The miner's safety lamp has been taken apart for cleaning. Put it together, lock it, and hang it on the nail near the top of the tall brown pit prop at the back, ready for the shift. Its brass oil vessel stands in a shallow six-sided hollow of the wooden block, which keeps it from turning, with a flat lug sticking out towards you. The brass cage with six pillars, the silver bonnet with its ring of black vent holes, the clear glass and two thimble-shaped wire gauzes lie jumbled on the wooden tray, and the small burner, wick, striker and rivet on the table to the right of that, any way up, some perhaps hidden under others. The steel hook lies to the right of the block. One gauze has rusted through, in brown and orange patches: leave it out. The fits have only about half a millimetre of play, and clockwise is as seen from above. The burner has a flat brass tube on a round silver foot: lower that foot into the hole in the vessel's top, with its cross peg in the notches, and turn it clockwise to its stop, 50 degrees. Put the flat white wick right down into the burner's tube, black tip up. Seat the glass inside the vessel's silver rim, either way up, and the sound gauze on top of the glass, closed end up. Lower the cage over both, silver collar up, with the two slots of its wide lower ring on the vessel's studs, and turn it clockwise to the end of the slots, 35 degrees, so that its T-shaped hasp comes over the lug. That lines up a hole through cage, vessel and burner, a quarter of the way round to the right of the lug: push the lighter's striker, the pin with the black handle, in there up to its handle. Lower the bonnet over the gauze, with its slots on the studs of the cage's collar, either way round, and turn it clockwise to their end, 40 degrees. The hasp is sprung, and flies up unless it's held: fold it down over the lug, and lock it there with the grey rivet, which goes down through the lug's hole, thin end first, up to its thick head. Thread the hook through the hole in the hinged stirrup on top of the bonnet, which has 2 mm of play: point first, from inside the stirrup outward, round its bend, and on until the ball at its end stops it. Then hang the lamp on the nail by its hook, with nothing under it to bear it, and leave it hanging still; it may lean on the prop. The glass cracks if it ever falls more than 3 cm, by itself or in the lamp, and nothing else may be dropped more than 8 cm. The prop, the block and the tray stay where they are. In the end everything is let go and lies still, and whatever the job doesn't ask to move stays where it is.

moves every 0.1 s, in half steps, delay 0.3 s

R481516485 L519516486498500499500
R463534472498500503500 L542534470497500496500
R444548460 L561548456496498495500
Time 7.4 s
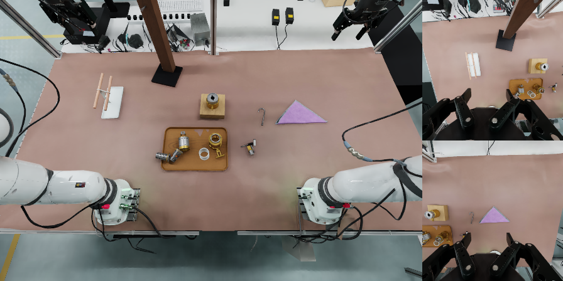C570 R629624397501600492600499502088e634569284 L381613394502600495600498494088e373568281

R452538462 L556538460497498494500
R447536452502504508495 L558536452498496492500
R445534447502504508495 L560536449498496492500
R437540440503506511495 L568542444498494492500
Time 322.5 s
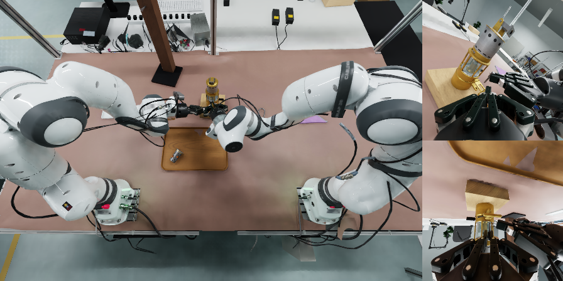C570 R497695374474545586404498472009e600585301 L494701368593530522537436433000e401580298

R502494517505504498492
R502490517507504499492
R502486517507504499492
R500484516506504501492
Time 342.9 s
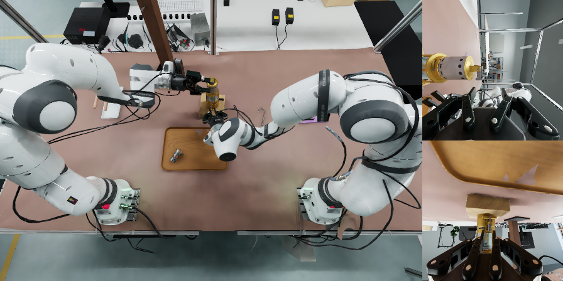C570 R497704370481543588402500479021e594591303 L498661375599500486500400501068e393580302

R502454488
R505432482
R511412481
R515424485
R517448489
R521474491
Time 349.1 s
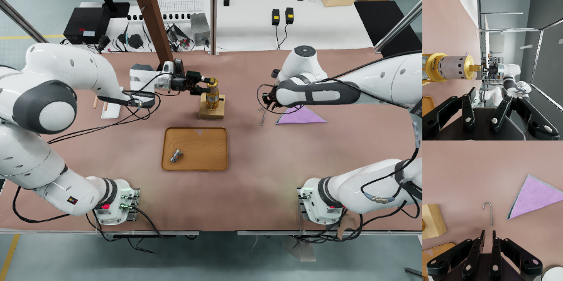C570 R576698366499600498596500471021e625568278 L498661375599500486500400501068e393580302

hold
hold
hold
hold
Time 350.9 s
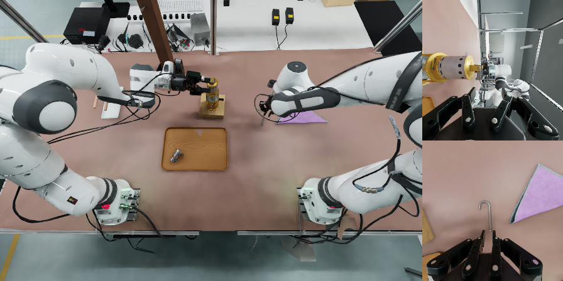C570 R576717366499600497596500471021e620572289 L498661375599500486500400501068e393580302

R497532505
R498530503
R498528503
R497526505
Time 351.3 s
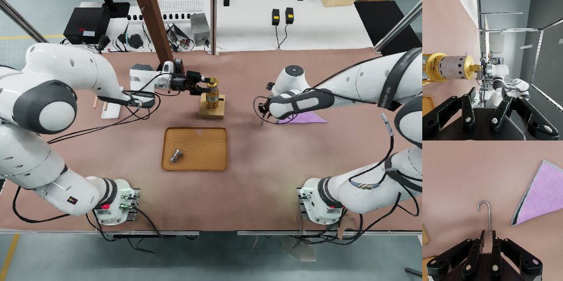C570 R576721366499600497596500470021e619574292 L498661375599500486500400501068e393580302

R497526505
R497520505
R497516505
R497510505
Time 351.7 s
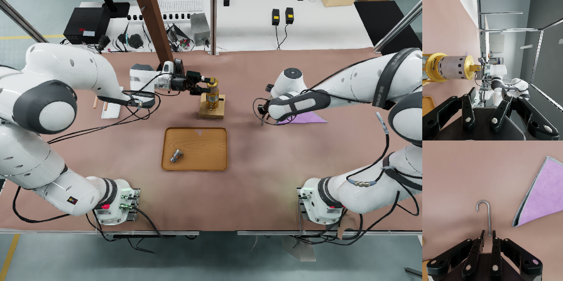C570 R576724366499600497596500470021e618575294 L498661375599500486500400501068e393580302

R497506505
R497506505
R497506505
R497506505
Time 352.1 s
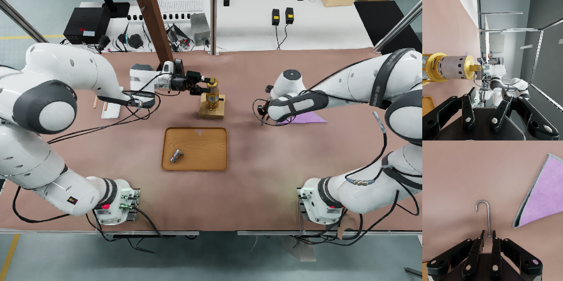C570 R576725366499600497596500470021e617576295 L498661375599500486500400501068e393580302

R499504506
R499504506
R501502503
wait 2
R503498499
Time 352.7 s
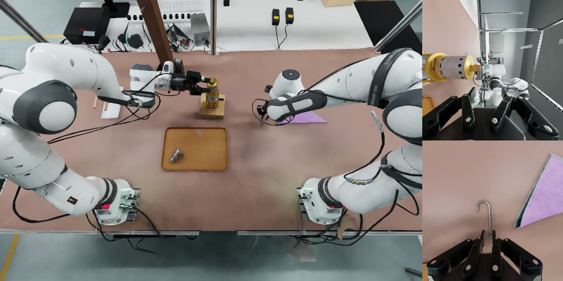C570 R576726366499600497596500471021e616576296 L498661375599500486500400501068e393580302

R503498499
R503498499
R503498499
R503498499
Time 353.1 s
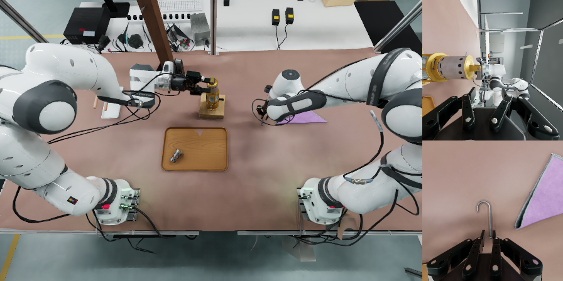C570 R576726366499600497596500471021e616576296 L498661375599500486500400501068e393580302

R503498499
hold
R503508499 L503502506503498499500
R504518497 L505504512503496499500
R504528497 L506506517
R502536497 L506504522
R501536498 L508504523
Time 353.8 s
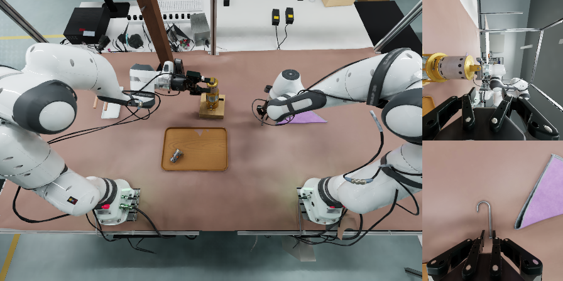C570 R576726366499600497596500471021e616576297 L498661375599500487500400500068e393580302

R501532498 L508504523
R500522500 L508508518
R499512502 L507510516
R499506502 L506512515
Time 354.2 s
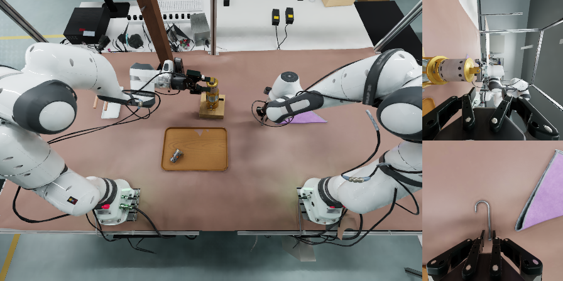C570 R576730366500600497596499472021e615578298 L498660377599501487501400499068e393580302

R498504503 L507512513
R498506503 L506512517
R499510502 L505510519
R499514502 L505506519
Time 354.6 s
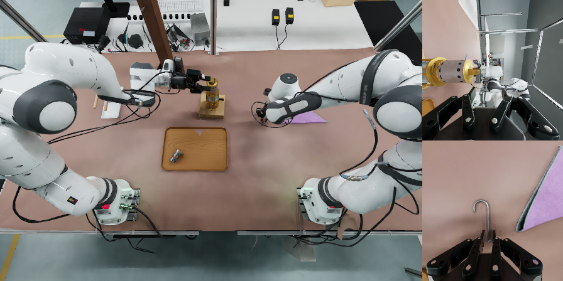C570 R576732366500600496596499472021e615578300 L498660377599501488501400499068e393580303

R500516500 L504502518
R500516500 L502498517
R500514500 L500498516
R500512500500502500495 L498496515
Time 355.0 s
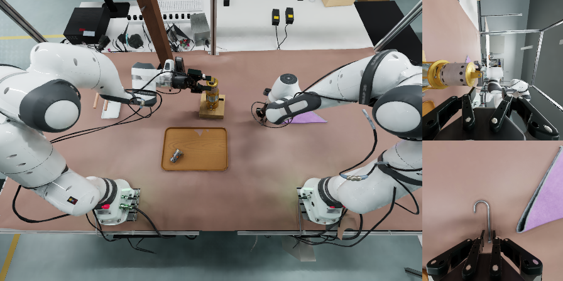C570 R576732366500600497596500472021e614579300 L499662379599501488501400499068e394581304

R499510502500502500495 L498496515
R499506502500502500492 L497494514
R499504502 L497492514
R499504502500502500485 L497490514
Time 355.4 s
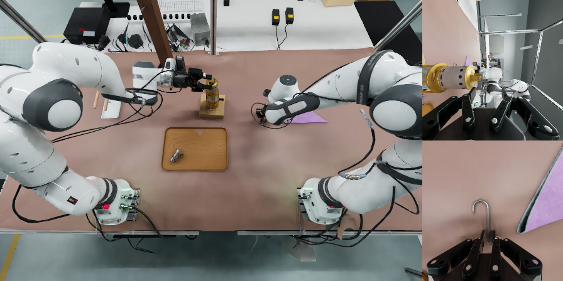C570 R576734366500600497596500472016e614579301 L500661380599501488500400498068e394582305

R498504503500502500488 L497486514
R499504502500502500489 L495482513
R499504502500502500495 L496478511
R497502501500502500495 L494474510
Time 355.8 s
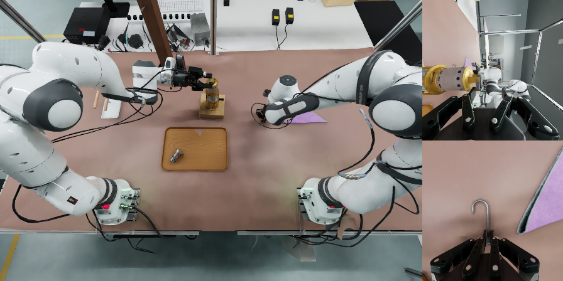C570 R576734366500600497596500472008e614579301 L500660381599500488500400498068e394582305

R497502501500502500495 L494472510
R498502499 L493470512
R498502499 L492468514
L493468517
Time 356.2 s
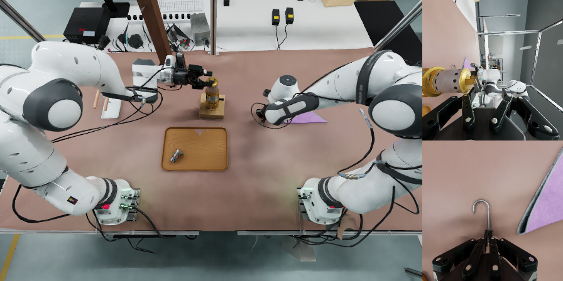C570 R576734366500600497596500472005e614580301 L500658383599500488499400498068e394582305

L492470518
L492476523
L493482526
L492490530
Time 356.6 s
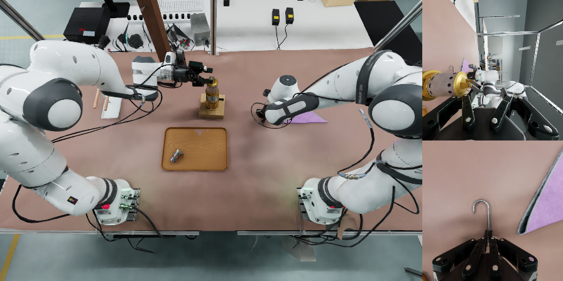C570 R576734366500600497596500471005e614580301 L501655385599499489499400499068e394582305

L496498532
L497506535
L498510537
L497512535498504503500
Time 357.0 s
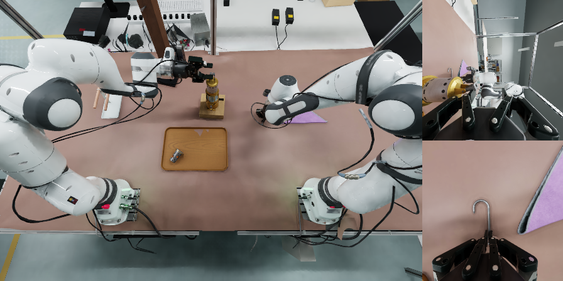C570 R576734366499600497596500471005e614580301 L501652388599498490498400498068e394582305

L497518530498506503500
L497520521498506503500
L495518513498506503500
L494516506498506503500
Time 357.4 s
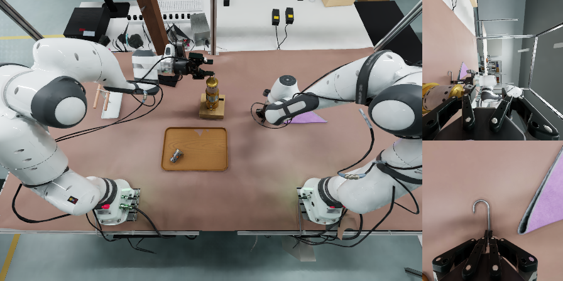C570 R576734366499600497596500471005e614580301 L501652394600498491498400498068e394585308

L493516501497506505500
L492516498497506505500
L490518497497506505500
L490516497497506505500
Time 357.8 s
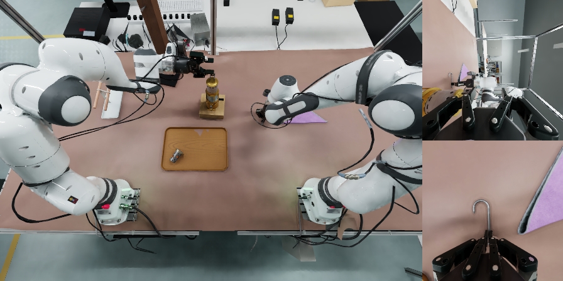C570 R576734366499600497596500471005e614580301 L502653396600498491498400498068e395586310

L490516497497506505500
L492510498498506503500
L492504498498506503500
L472502505
L453498511
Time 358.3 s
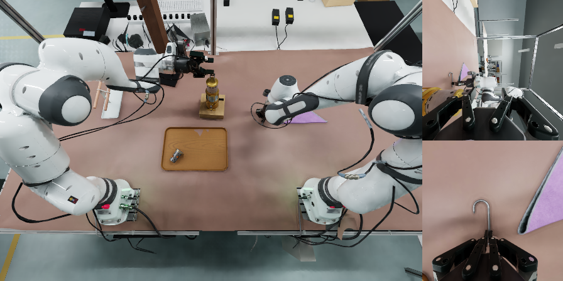C570 R576734366499600497596500471005e614580301 L502653396599499490499400499068e395586310

L444508526500508500500
L446516539500514500500
L460518544499520497500
L475518545499520497500
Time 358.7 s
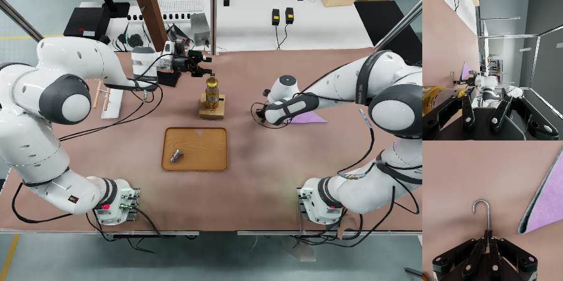C570 R576734366499600497596500471005e614580301 L497654398599501488501400499068e394588312

L487514541500518496500
L496506528500514496500
L498498520500512496500
L498494515502512497500
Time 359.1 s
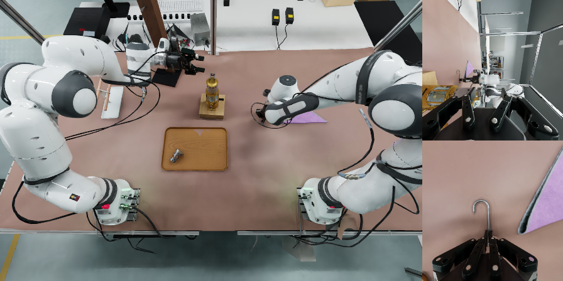C570 R576734366499600497596500471005e614580301 L490658403598501482501400500068e392593317

L495490513501510498500
L492488514501510498500
L492490514501510498500
L490490513502510497500
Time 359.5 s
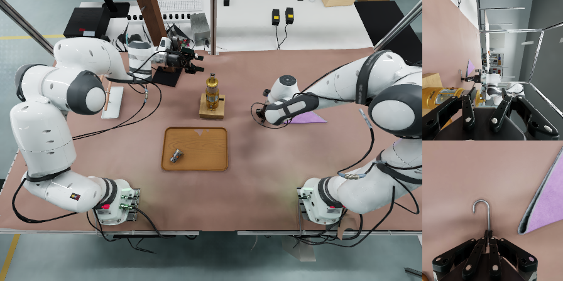C570 R576734366499600497596500471005e614580301 L489661407597501476501400500068e393600323

L493492512500510496500
L496490507500508496500
L498488503500506496500
L500484500
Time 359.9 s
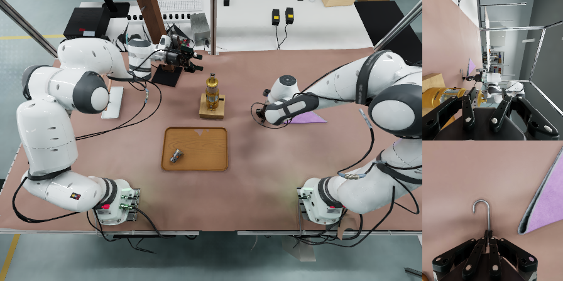C570 R576734366499600497596500471005e614580301 L488662410596501474501400500068e393603326

L502480497
L502478497
L500478496
L500482496
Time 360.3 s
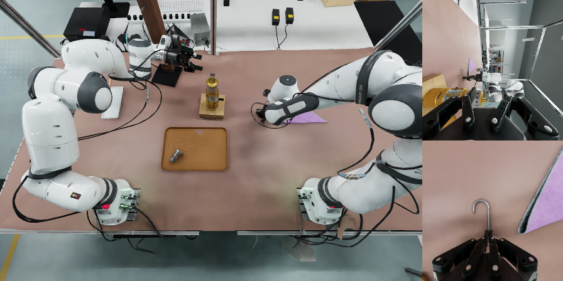C570 R576734366499600497596500471005e614580301 L487663411596501472501400500068e392605327

L499488497
L499494497
hold
hold
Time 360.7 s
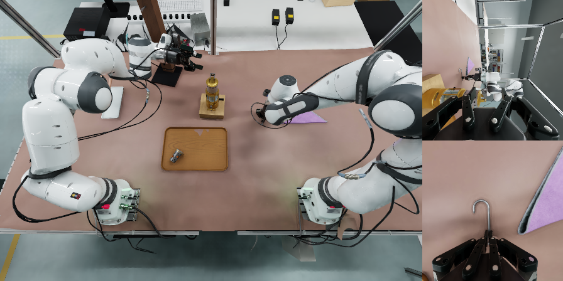C570 R576734366499600497596500471005e614580301 L487661410596500471499400500068e392606328

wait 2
R501494498
R501486498
R501470498
R501454498
R503432499
R503408499
R502380501500512509495
R498362499501526519495
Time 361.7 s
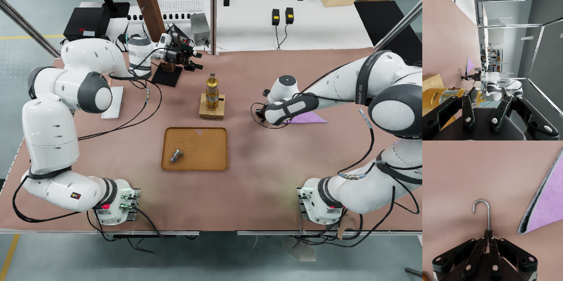C570 R576734366500600497596500471005e614579300 L487660410596499470499400500068e392606328

R495352497501538528495
R496352491500542532495
R495356484497542535495
R493360480497540535495
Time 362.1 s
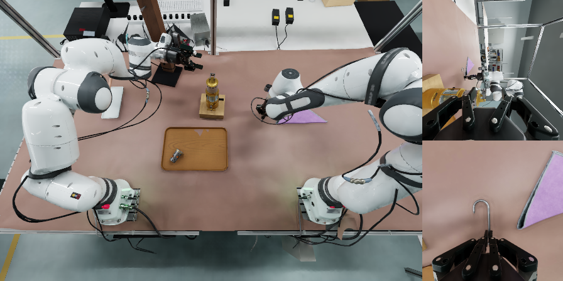C570 R574724368496600498593503464005e617576296 L487660410596499470499400499068e392605327

R496392477488572525495
R501422478480598516495
R504450477480588512495
R501466478475602509495
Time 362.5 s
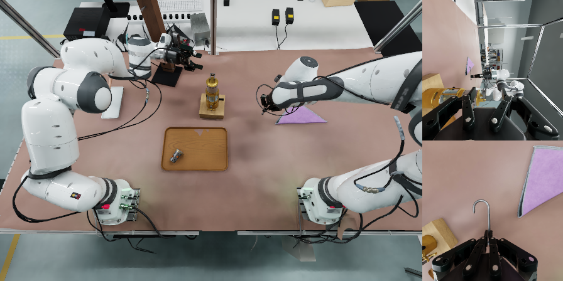C570 R572708370481598500581515443005e622571286 L487660410596499470499400500068e392605327

R502470480473612508495
R503468483477594508495
R495438488482570515495
R490406492488552525495
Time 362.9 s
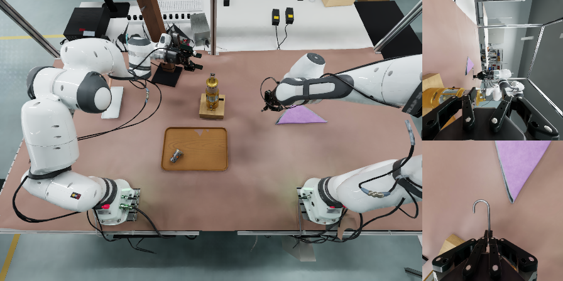C570 R572704369478598500536508407005e624569282 L487660410596499471499400500068e392605327

R481378497489546533495
R476358498490542538495
R471350498489542540495
R469350499487540541495
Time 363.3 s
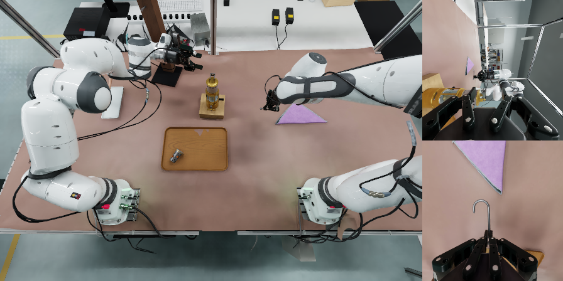C570 R570702369474596500506502400005e625569280 L487660410596499471499400500068e392605327

R465354501485538540495
R461358504484538541495
R455362507483538543495
R451364510483536543495
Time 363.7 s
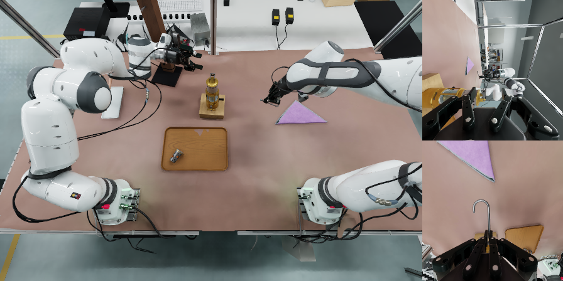C570 R565685371457590502482494402005e629567273 L487660410596499470499400500068e392605327

R448364512481534542495
R444364515478532543495
R438364516478532543495
R435366519478530545495
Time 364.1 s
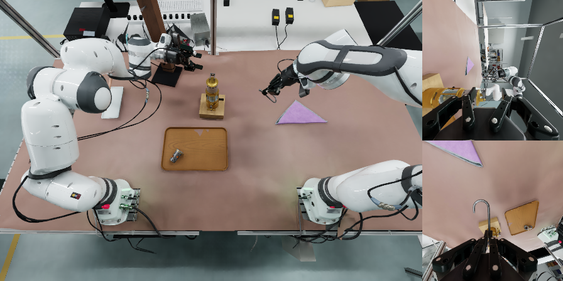C570 R559671375443582504465480409005e631566269 L487660410596499471499400500068e392605327

R431372521478530545495
R426376526475528545495
R420384529473526545495
R414390535473524545495
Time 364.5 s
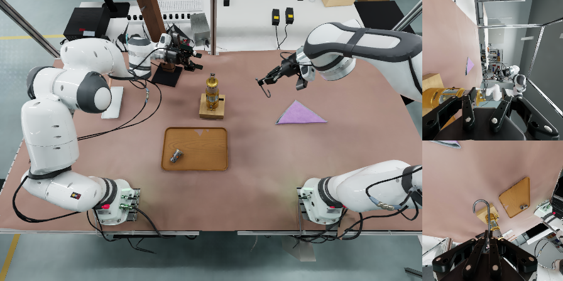C570 R551657379431572506454463419005e631566269 L487660410596499471499400500068e392605327

R410402542473522545495
R410408546473520545495
R432424536481514535495
R430428539481512535495
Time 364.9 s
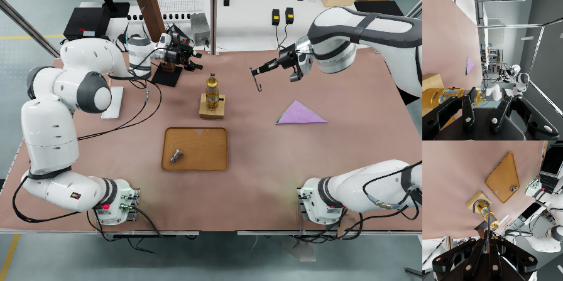C570 R541648382421561508451446432005e630567271 L487660410596499471499400500068e392605327

R425426541477514538495
R437428531483510534495
R430432535481510535495
R423434540478512540495
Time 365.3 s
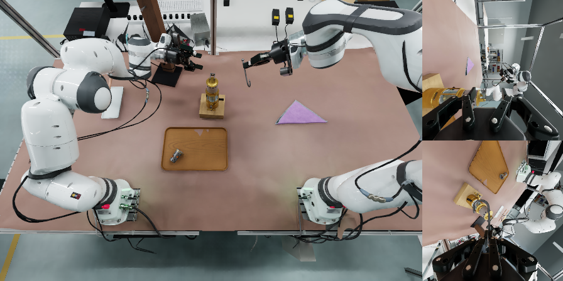C570 R530643389414550509454429447005e627568278 L487660410596499471499400500068e392605327

R437436531483508534495
R431442537481508535495
R424444542476510539495
R417450547473512545495
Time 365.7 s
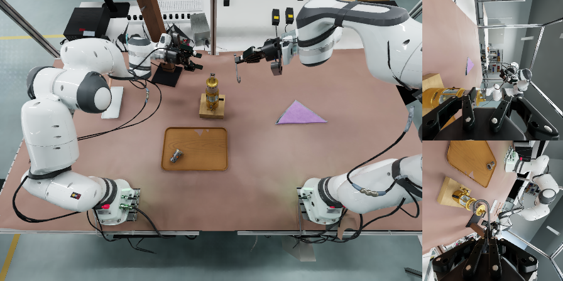C570 R522641393409541510459419457005e623570284 L487660410596499471499400500068e392605327

R413460550469510547495
R417476550468508549495
R424484550468508549495
R447474542479506538495
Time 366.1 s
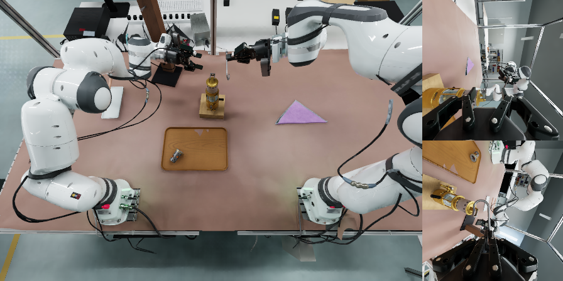C570 R511642398404528510471408475005e618575293 L487660410596499471499400500068e392605327

R464474535482506536495
R477466529483506534495
R485460524484506537495
R493452521490504531495
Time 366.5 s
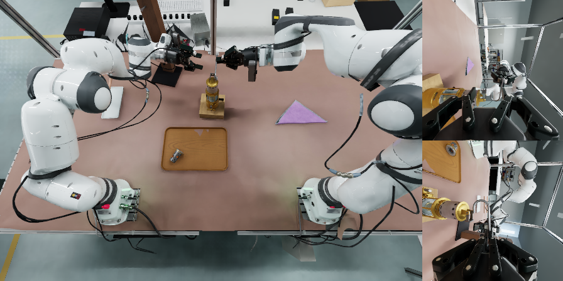C570 R502650402402516510483402490005e613580302 L487660410596499471499400500068e392605327

R497452521497504526495
R500448521503504520495
R501446519505504519495
R500438516506504517495
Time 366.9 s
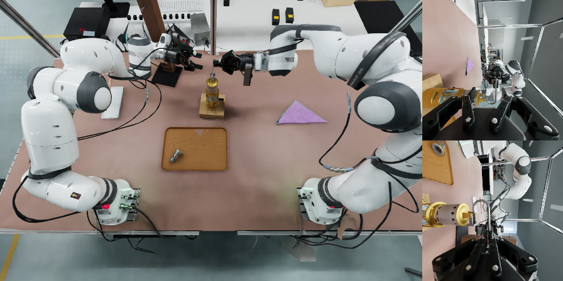C570 R499656403401509510491400501005e611585307 L487660410596499471499400500068e392605327

R500438516509504517495
R502440517509504517495
R502442517509504517495
R502444517509504517495
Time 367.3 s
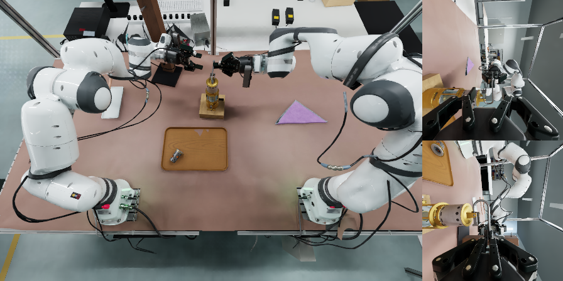C570 R499658404401508510492400503005e610586309 L487660410596499471499400500068e392605327

R501444519511504517495
R501438519511504517495
R501434519511504517495
R501430519512504516495
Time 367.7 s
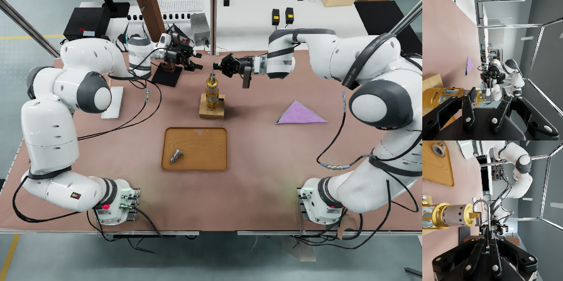C570 R499660403401508509492400504005e610587310 L487660410596499471499400500068e392605327

R501428519514504517495
R502428517514504517495
R502428517512504516495
R504440514511504513495
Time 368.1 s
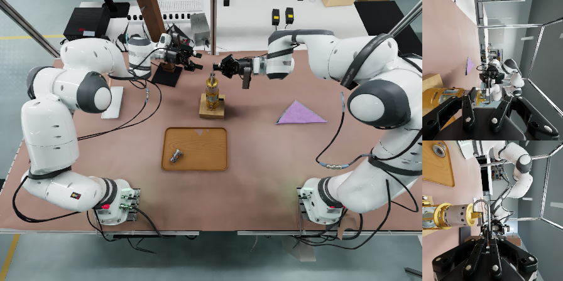C570 R499661404401508509492400504005e610587310 L487660410596499471499400500068e392605327

R505458507507504508495
R505474498504502505495
R504488493
R503496490
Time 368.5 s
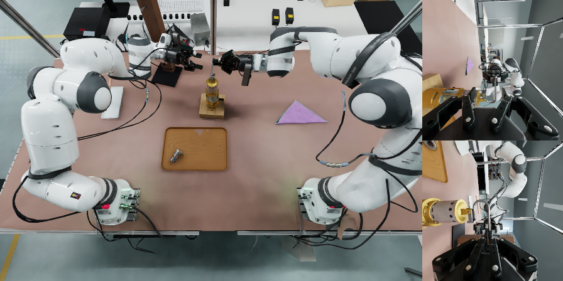C570 R499655406401501511499400500005e611587311 L487660410596499471499400500068e392605327

R503502490
R505506491
R504506493
R502504497
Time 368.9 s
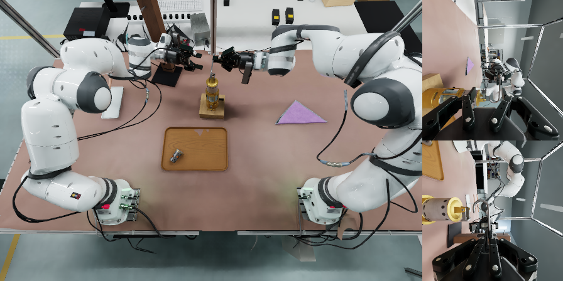C570 R499652407401499511500400499005e611587310 L487660410596499471499400500068e392605327

hold
hold
hold
hold
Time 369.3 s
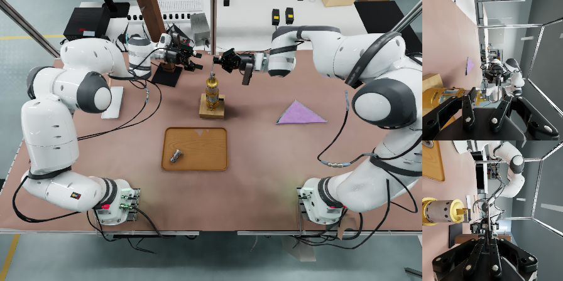C570 R499652406401500511500400499005e612586310 L487660410596499471499400500068e392605327

hold
R501506503497506496495
R503512504495512493495
R501518503495510493495
R498520499497508494495
R497518498
R498520499
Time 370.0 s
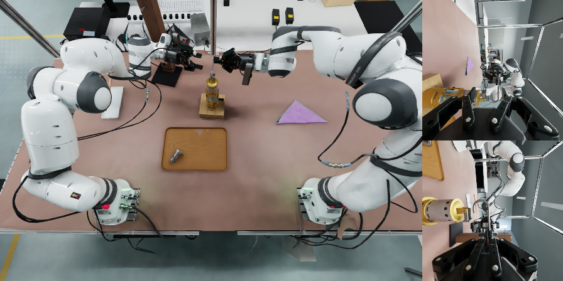C570 R500653407401501515499400501005e612586309 L487660410596499471499400500068e392605327

R497520501
R496518503
R496516507
R496514511
